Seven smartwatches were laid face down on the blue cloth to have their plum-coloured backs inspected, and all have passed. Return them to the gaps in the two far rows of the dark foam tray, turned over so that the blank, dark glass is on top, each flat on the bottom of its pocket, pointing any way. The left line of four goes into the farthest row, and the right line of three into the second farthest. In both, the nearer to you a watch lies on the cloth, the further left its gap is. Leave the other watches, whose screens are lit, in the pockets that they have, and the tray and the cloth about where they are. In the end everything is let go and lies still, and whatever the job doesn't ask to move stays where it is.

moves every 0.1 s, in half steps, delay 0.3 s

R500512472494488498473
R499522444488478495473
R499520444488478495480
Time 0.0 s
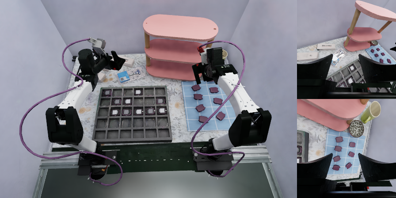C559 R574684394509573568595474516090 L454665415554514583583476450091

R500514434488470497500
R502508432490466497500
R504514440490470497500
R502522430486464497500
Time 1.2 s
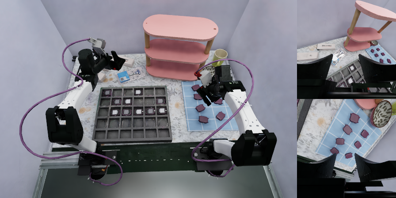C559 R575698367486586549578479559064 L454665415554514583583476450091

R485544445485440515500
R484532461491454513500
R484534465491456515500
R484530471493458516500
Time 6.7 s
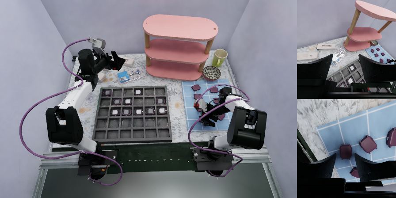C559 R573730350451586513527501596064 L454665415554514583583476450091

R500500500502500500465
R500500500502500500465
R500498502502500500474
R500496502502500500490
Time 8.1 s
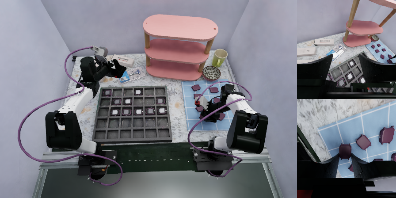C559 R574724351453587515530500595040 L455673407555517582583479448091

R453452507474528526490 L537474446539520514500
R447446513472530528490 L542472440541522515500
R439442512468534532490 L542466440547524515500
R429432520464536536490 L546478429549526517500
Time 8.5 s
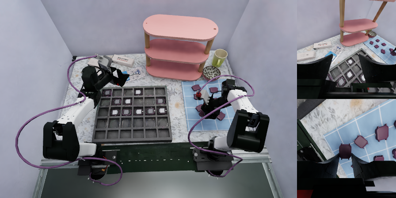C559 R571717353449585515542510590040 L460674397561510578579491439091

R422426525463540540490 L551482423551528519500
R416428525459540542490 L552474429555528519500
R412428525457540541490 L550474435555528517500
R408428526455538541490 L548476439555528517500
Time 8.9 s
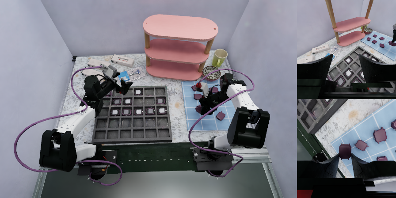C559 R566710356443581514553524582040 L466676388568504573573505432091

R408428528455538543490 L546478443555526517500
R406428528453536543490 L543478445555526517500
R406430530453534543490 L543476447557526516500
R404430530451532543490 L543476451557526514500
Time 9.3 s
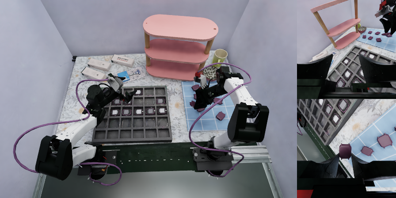C559 R556702360433574512560544566040 L473677378577498564562524426091

R404430534453530543490 L543476455557526514500
R405430538455530543490 L542476461555526513500
R405432540455528543490 L542480465555524513500
R405432540455526541490 L542482469553524513500
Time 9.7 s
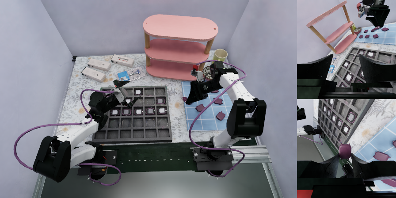C559 R544695362424565508561565545040 L478678371584493553551544426091

R407434540455524541490 L542482471553524513500
R409434539455522541490 L542478475553526511500
R412436537453520541490 L539478478553526511500
R414442531451518541490 L539478482554526509500
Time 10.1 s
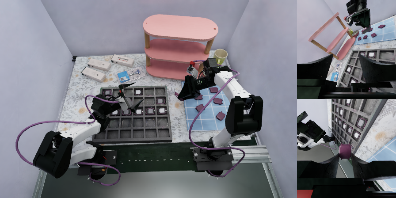C559 R533690365417555506555581521040 L484677367590489542539562432091

R416450525449516541490 L541472484556526509500
R423460515446514539490 L543466491558526508500
R427462514446512537490 L542460497560526506500
R429462510452510535490 L552456507550520501500
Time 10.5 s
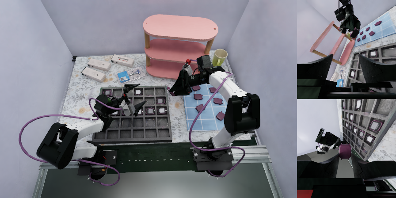C559 R522683369410543507543590498040 L488679365595489530528575440091

R436462506458506531490 L555460511538514498500
R446466503466504526490 L551462511526510498500
R462466504481500521490 L545466513520506495500
R476472505491498515490 L537470516516502495500
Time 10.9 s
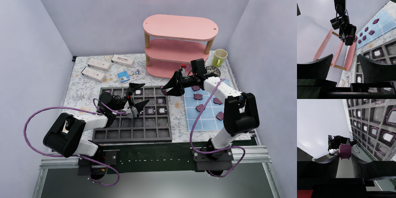C559 R512681369406533505530591471040 L494679366598489519518586453091

R486480503497496510490 L535474516512500497500
R488486499500494508490 L529476516510500497500
R488490497500494506490 L525474516510498495500
R488490495500494506490 L523482517508498496500
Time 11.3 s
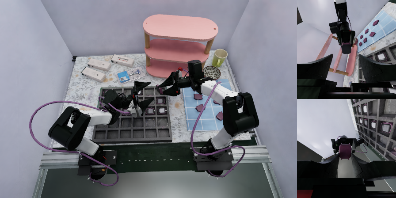C559 R508679370404526505522589460040 L500678367598489513516589457091

R490494497502494504490 L525486518508498496500
R494496498 L525480516510498497500
L521474513510498495500
L515472511510498495500
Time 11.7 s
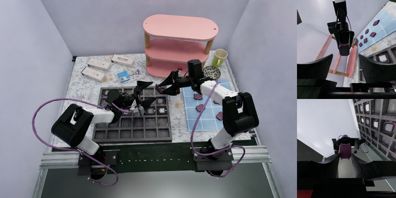C559 R507677370403524504521589460040 L503679368599489513516589457091

R500496502 L511472511510498495500
R500496502 L511472511510498495500
R500496502 L511472509510498495500
R500496502 L511472509510498495500
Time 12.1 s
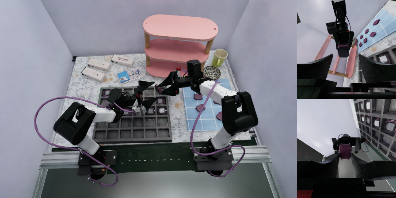C559 R507678370403524503521589459040 L504680369599489513516589457091

R500496502 L510476507508500496500
R500496502 L504486504
R500496502 L502496502
hold
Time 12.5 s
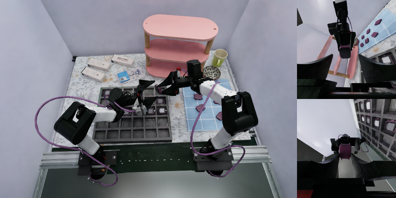C559 R507678370403524503521589459040 L505677369598487513517590459091

hold
hold
hold
hold
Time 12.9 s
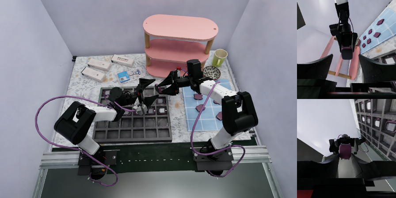C559 R507677370403523503520589460040 L505676370598486513518591461091

L502508504
L504512506
L504512506
L502504504
L500492502
L500488500506500496500
L500490500
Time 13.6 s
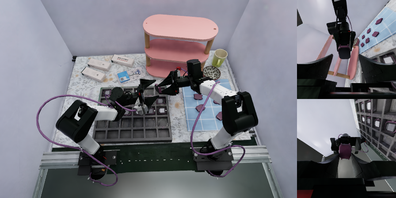C559 R507677370403523503520590460040 L506679371598488514516590459091

L498492500
L498494500
L498496500
hold
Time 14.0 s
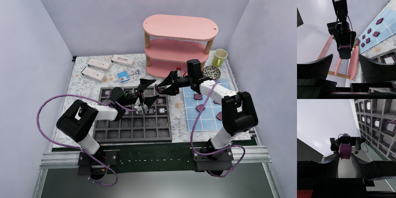C559 R507677370403523503521589460040 L506678371598487513517590461091

hold
hold
hold
hold
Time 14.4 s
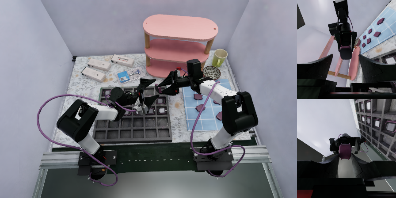C559 R507677370403523503521589460040 L506677371598486513518591462091

L500502500498500502460
L500502500498500502460
L500502500498500502460
L500502500498500502475
L500502500498500502480
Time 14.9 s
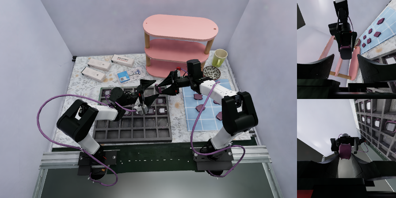C559 R507677370403523503521589460040 L506677371598486513518591462067

L500500500500500500488
L500500500498500500489
L500500500500500500489
R500500500500500500525
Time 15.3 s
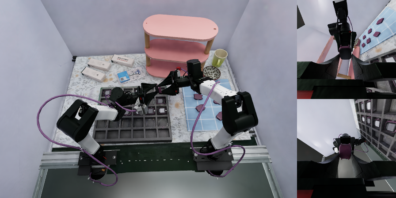C559 R507677370403523503521589460040 L506678371598487513517591462041

R500500500500500500525
R500500500500500500521
L498496500
L498494500
L498494500
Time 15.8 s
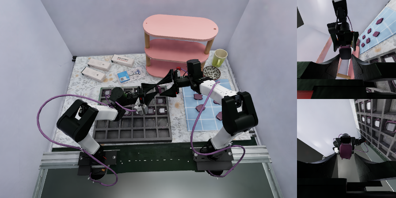C559 R507677370403523503521589460063 L506678371598487513517590461041

L500494498
R521504509498506494500 L480496493496496504490
R543506517497512488500 L461498488492494507490
R559512520493520476500 L445502489483488515490
R571516520492528465500 L434518492475484522490
R575522511490530459500 L434544502464480532490
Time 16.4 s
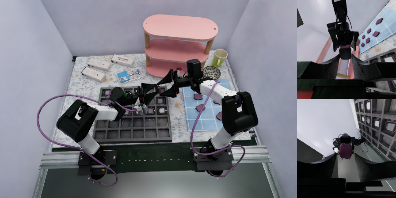C559 R507677370403524503521589460063 L506678371598488513517590461041

R576530503489530455500 L433570508456480537490
R580540499487532453500 L429584518449478541490
R582548499485532451500 L426580526449476543490
R584550495485532449500 L424568529451476541490
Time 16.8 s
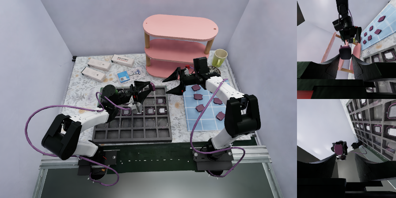C559 R516678374408537514528585455063 L497671369598493521515590459041

R586550495487530449500 L424562527454478539490
R589552493487530449500 L420568527454480539490
R591554494487530447500 L418572525452480539490
R591556492487530447500 L418572525454482539490
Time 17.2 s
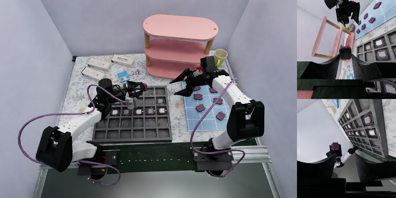C559 R527683374422557525538575446063 L486677374594514532507582444041

R591554492489528447500 L420578527452482539490
R591556490489528447500 L422582525450484539490
R593558490489528447500 L422580525450486539490
R591562488487528445500 L422578523452486537490
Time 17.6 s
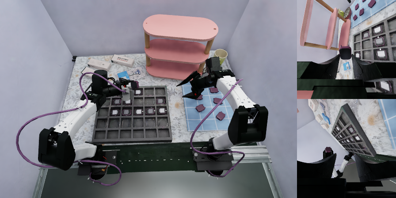C559 R538689374441574531546563437063 L474681381586534538502573431041

R591568484485528445500 L423576521452486537490
R589574479485528443500 L427576516452488537490
R586578475483530443500 L429574516452488535490
R582578473483530443500 L433572514452488535490
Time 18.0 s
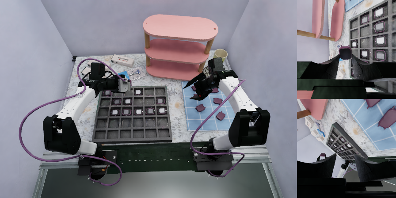C559 R549695374464586535552550431063 L463689388574555537498558418041

R578574475483530443500 L435574510450488535490
R570572476485530443500 L440574506450488535490
R567572480485530443500 L444572503450488533490
R553560483489524457500 L457558489458492525490
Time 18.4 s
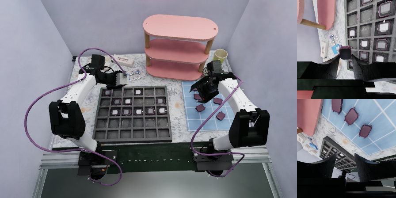C559 R559703373490593534555534423063 L454696395561573530496541409041

R551560487489524457500 L463554484460492524490
R547558487490522459500 L467550480461492522490
R541556488490522459500 L471546484463492520490
R535556486490520463500 L477550483465492516490
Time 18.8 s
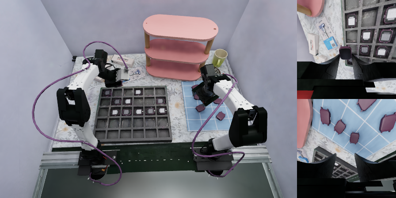C559 R565709371513594531554519418063 L447704399549585520496525403041

R535550486492518467500 L482548473467492514490
R531544486494516472500 L488542471471492510490
R529542486493514476500 L489534475473494510490
R527540486493514476500 L491534479475494509490
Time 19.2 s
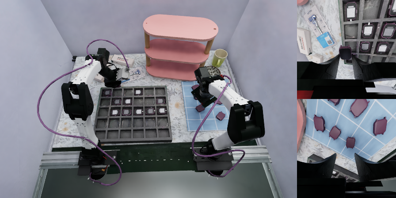C559 R568714371528592527551509415063 L444709401541591512496514401041

R527540486493514478500 L491534479475494509490
R527540484491512477500 L493534476476494507490
R525534482493510482500 L496528474478494505490
R523528481493510484500 L498520474482496503490
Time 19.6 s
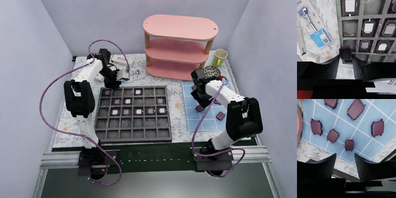C559 R569717371536590526549505413063 L442712401536593507498508400041

R521524481495508486500 L499516476484496503490
R521522481495508488500 L501514476486496501490
R521522481493506488500 L501514476486496501490
R521522481493506490500 L501514476486498501490
